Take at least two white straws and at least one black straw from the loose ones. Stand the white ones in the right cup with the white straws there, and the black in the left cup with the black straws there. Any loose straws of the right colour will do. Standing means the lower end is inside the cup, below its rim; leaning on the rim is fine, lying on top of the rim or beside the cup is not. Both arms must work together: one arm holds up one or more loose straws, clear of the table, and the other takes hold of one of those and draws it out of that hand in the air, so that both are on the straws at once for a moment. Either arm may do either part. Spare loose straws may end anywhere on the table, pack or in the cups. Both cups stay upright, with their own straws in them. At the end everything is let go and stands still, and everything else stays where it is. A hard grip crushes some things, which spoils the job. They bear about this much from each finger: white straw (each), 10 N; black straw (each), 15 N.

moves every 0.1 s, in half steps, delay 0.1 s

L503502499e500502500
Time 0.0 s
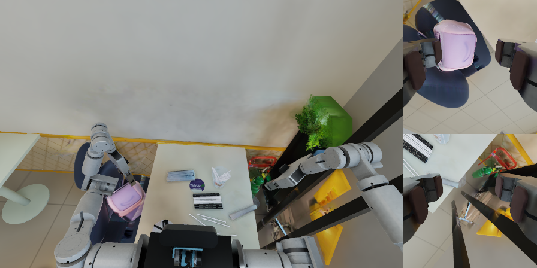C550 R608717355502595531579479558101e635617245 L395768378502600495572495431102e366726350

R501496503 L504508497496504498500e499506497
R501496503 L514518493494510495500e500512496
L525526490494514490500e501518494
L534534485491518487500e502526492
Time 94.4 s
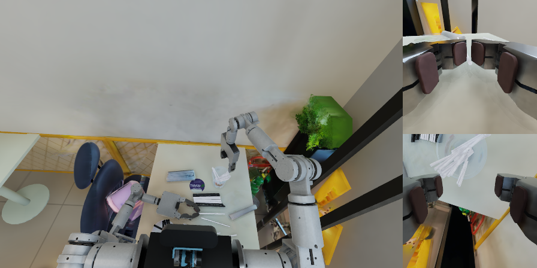C550 R556769409508599510465493593101e588643329 L510823342597511479478504403016e387790290

L501488498
hold
hold
hold
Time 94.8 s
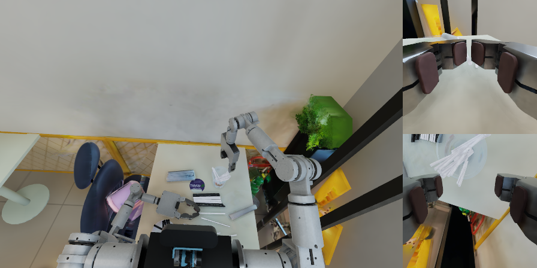C550 R556769409508599510465493593101e588643329 L510821342597511479478505403016e387791289

hold
L497488501497500496500e501500498
L488454501494498488500e497500496
L475410506491496478500e495500491
L458372509489496468500e494500490
L437344512488496459500e493500492
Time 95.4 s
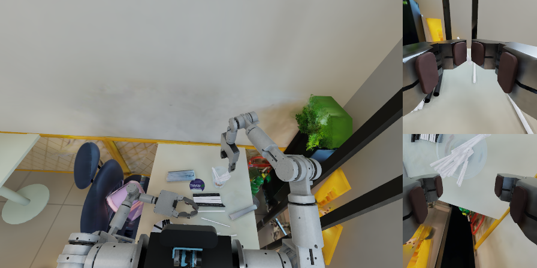C550 R556769409508599510465493593101e588643329 L506807342598498479479502402016e386791288

L414326515493496455500e492500489
L393318511496494452500e491500487
L376322506501494452500e492500485
L367338495506494454500e493500488
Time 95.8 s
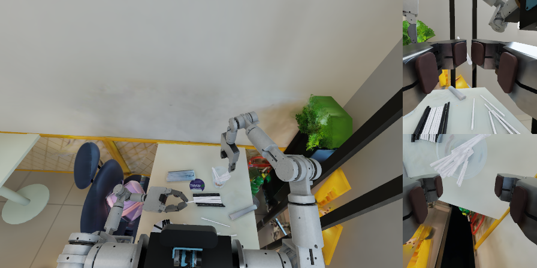C550 R556769409508599510465493593101e588643329 L486769344591464483483504402016e384791285

L371360488511494459500e494500490
L385390481512494466500e495500491
L409422482511496476500e496500494
L444458487507498486500e497500496
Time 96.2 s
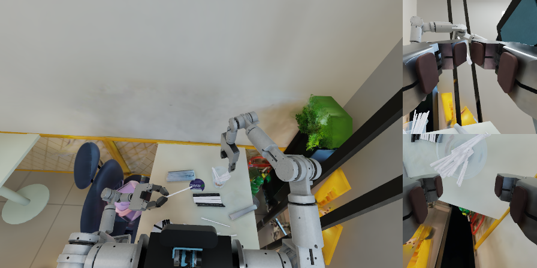C550 R556769409508599510465493593101e588643329 L460742340578441482489515402016e383791283

L480486495503498495500e499500497
hold
hold
hold
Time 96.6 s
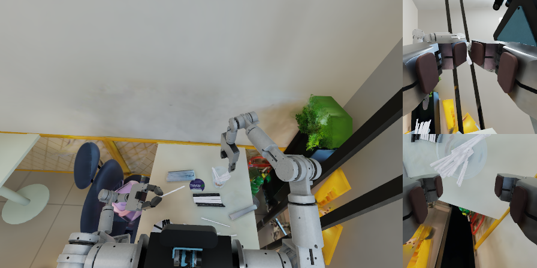C550 R556769409508599510465493593101e588643329 L456738339576438481490517402016e383791282

hold
R487494494501500503500e502490492
R455476474499500511500e507472477
R415450446499500522500e513452458
R378426420499500530500e519432436
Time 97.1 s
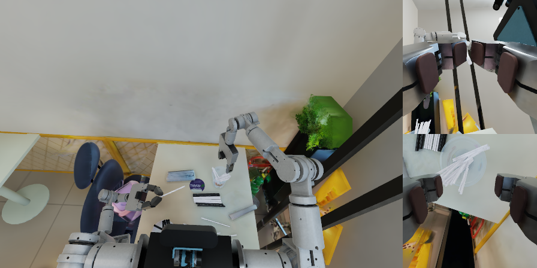C550 R549766404502600510465492593101e589639325 L456738339576438481490517402016e383791282

R356402397497500539500e521422417
R344386376496500542500e525420401
R345376360496502542500e526422388
R352372350494504541500e525430381
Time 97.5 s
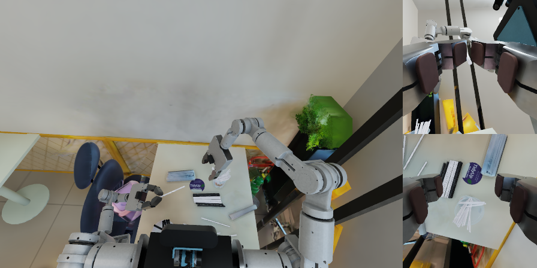C550 R517746381474596506469485594101e593625308 L456738339576438481490517402016e383791282

R369378352493506539500e523442380
R390392364495506535500e522454387
R413412384495506529500e520468401
R440436412495504520500e513480426
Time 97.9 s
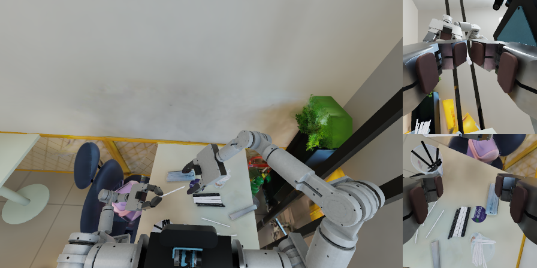C550 R491722351449586504477483596101e598613286 L456738339576438481490517402016e383791282

R467464447497502512500e505490456
R489486481e501496483
R499498497
hold
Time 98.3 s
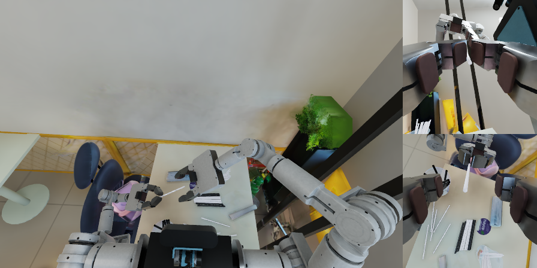C550 R484715341442582502480483596101e599611277 L456738339576438481490517402016e383791282

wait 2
R500500496500500500460
R501502494500500500460
R501500494500500500472
R502500496500500500465
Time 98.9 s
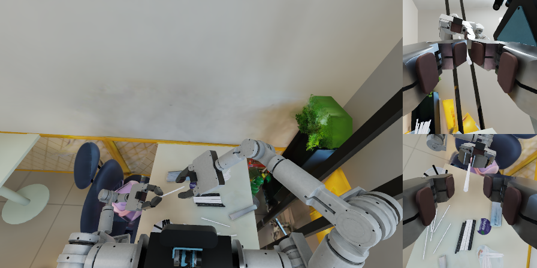C550 R484716341442582503480483597041e600611276 L456738339576438481490517402016e383791282

hold
hold
hold
R498500499
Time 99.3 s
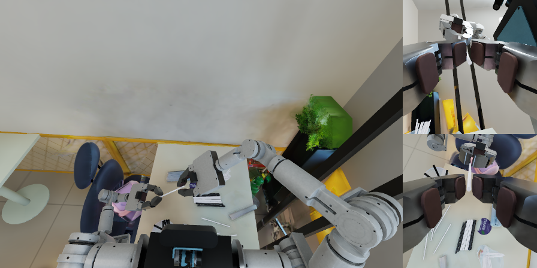C550 R484716341442582503480483597025e600611276 L456738339576438481490517402016e383791282

hold
hold
R500500500500500500494
R500500500500500500495
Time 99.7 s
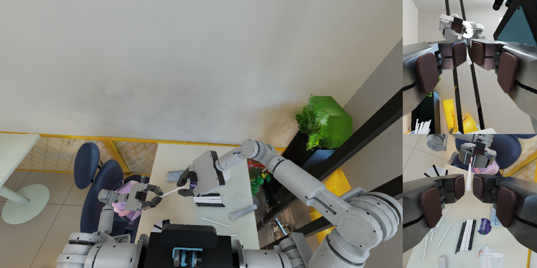C550 R484716341442582503480483597022e600611276 L456738339576438481490517402016e383791282

hold
hold
hold
hold
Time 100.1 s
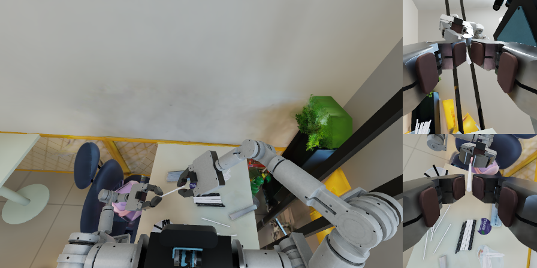C550 R484716341442582503480483597019e600611276 L456738339576438481490518402016e383791282

hold
hold
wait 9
L500500500500500500540
R502498501 L499500502500500500540
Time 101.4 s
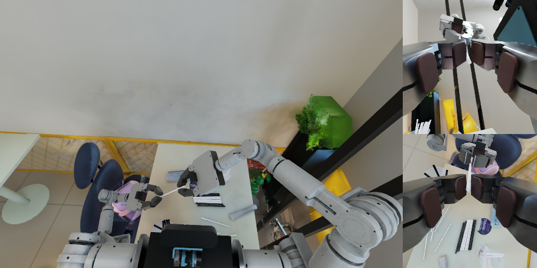C550 R484716341442582503480483597019e600611276 L456738339576438481490518402030e383791282

R504494500 L499500502500500500540
R509492500 L500500500500500500540
R511486501 L500500500500500500528
R513484502 L500500500500500500510
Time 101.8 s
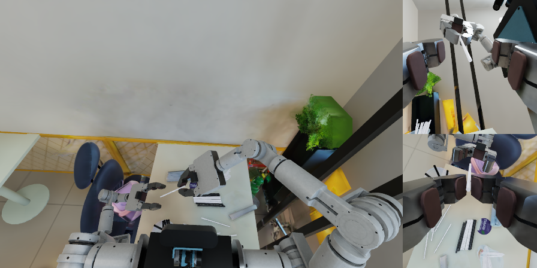C550 R485714340442581502480483596019e600611275 L456738339576438481490518402096e383791282

R511484501
R511486501
R508490502
R513486502 L493490501499500497500
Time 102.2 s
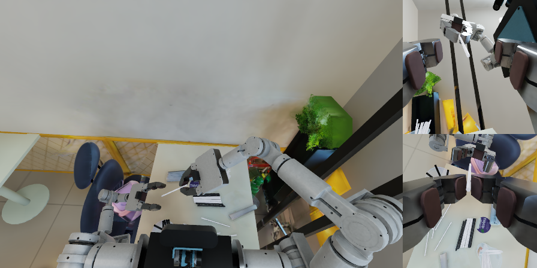C550 R487712340442581502480483596019e602611274 L456738339576438481490518402101e383791282

R517480501 L488482503498500495500
R517476501 L485480504499500493500
R517478501 L483480503499500493500
R515480501 L485484504
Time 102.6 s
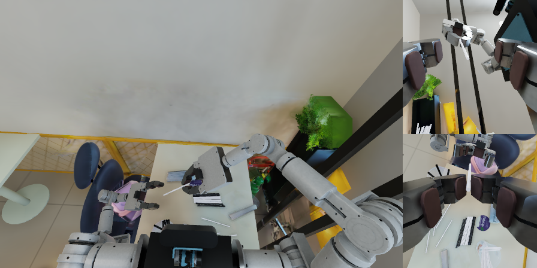C550 R491708340442581502480483596019e604610273 L453735340574435482491517402101e383791282

R508488502 L495492502
R504496502 L499498502
hold
hold
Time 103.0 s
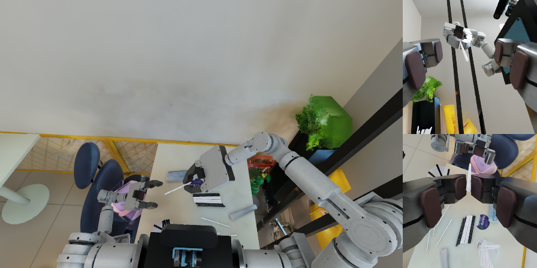C550 R492706341442581503480483596019e604610273 L452734340573434482492517402101e383791282

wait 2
R510514516501500494500e491502509
R542548557505500480500e473506534
R582590607510500465500e454514565
R621618646513500453500e440524589
R650628664516498443500e430536602
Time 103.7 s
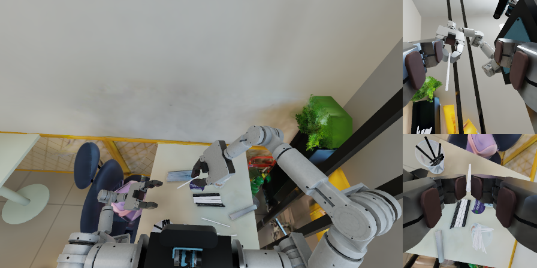C550 R505718357458590508477481595019e598613282 L452733340573434482491517402101e383791282

R667618667516496439500e424548606
R662596658516496439500e425556597
R642570635515496445500e432558583
R604542602511496459500e447550561
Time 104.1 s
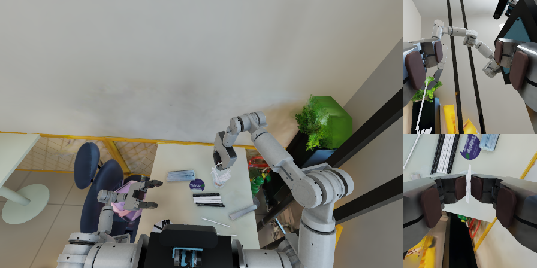C550 R540740391500598519466482592019e584622301 L452733340573434482491517402101e383791282

R560520561505498476500e467534537
R520508523502500490500e486514516
R503504504
hold
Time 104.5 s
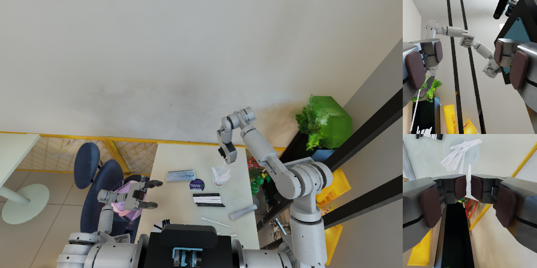C550 R551744403515596523462484591019e577628309 L452733340573434482491517402101e383791282

hold
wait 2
R499510502
R498522504497500501500
R497528505
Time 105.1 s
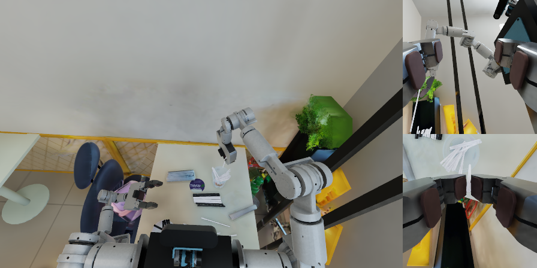C550 R551745403515596523462484591019e577628309 L452733340573434482491517402101e383791282

R496530505
R496528505498498499500
R496530503e504516524
R498526504e507514523
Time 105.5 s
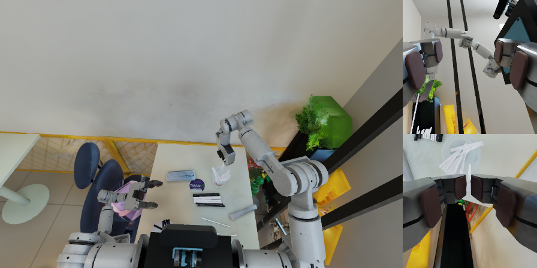C550 R550751404515596522462485591019e577631312 L452733340573434482491517402101e383791282

R495526502497500501500
R498528504
R498530504498500499500
R498528504
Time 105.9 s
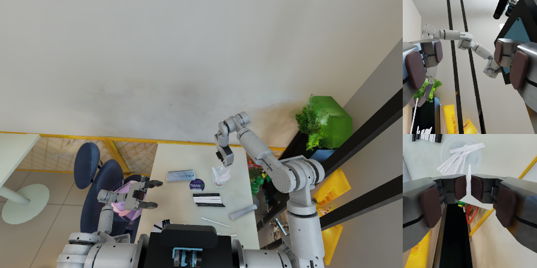C550 R549757404515597521462487591019e578633316 L452733340573434482491517402102e383791282

R498530504496500498500
R498530504e504520524
R499518502e510510516
R496518498
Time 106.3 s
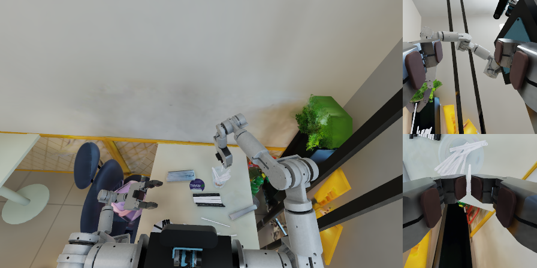C550 R550763405517597519461489592019e577637319 L452733340573434482491517402102e383791282

R499524502497500501500
R499530502
R498530504
R501528503498498499500
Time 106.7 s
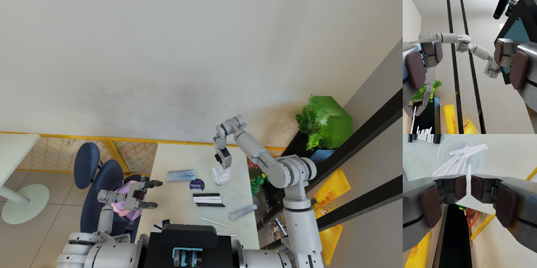C550 R549767406515597518462489592019e578639322 L452733340573434482491517402102e383791282

R500520500
R499522502
R501526503e507518519
R502530501498500499500e509520522
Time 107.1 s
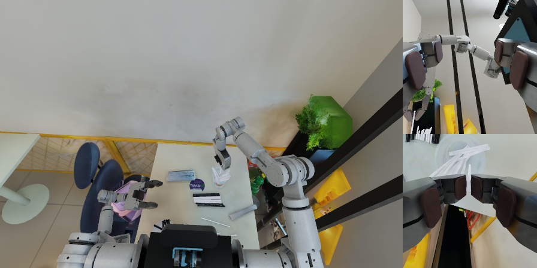C550 R549772406516597518461490591019e578641324 L452733340573434482491517402102e383791282

R496530500
R497524501497500501500
R499522502
R500526504498500499500
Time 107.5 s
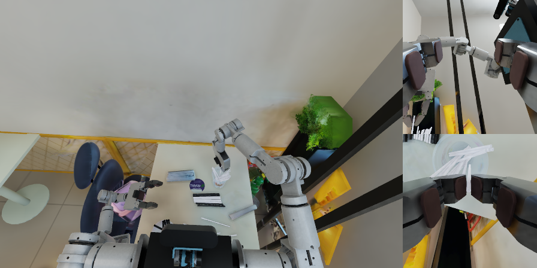C550 R549778406516597516461491592019e578644327 L452733340573434482491517402102e383791282

R501530503
R499524502498500499500
R500522500
R501526503497500501500
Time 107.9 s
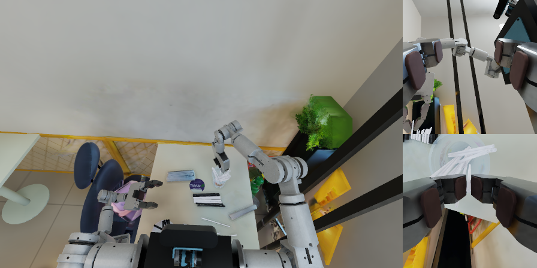C550 R549783407516598515461492592019e578648330 L452733340573434482491517402102e383791282

R501514503497500501527e508516515
R500502500498500499527
R498498499500500500509
R500498500
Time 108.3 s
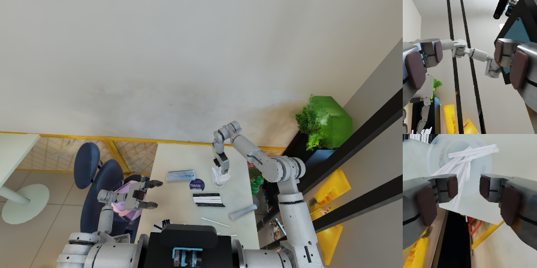C550 R549785407516598514461493592046e578650331 L452733340573434482491517402102e383791282

R500492500
R500488500
R498482499500500500511
R499474497500500500511e512492499
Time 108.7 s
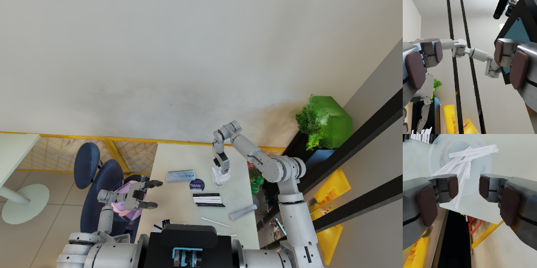C550 R549784407516598514461493592049e578649331 L452733340573434482491517402102e383791282

R499470497e512490497
R497472496
R501478498
R500476496500500500540
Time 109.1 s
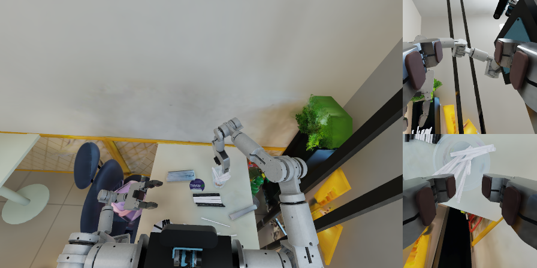C550 R549778406517598514461493592056e580647330 L452733340573434482491517402102e383791282

R501474494500498500540
R499472493500498500521
R499472493500500500506
R501472494
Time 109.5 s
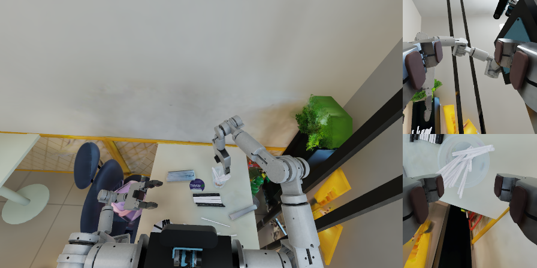C550 R549773405517598514461494592100e580645328 L452733340573434482491517402102e383791282

R501472494
R499482497
R498494499
hold
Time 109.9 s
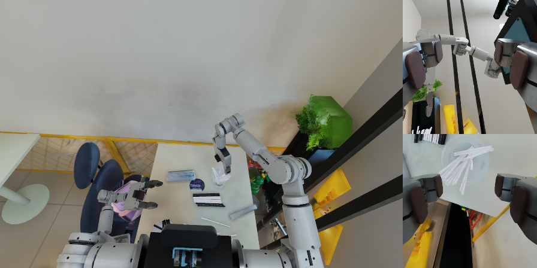C550 R549768404517598514461493592101e581643327 L452733340573434482491517402102e383791282

Re509502504
Re509502504
hold
hold
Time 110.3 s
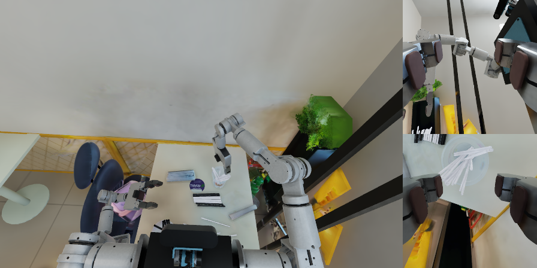C550 R548768404516598514461493592101e581643327 L452733340573434482491517402102e383791282

hold
hold
hold
hold
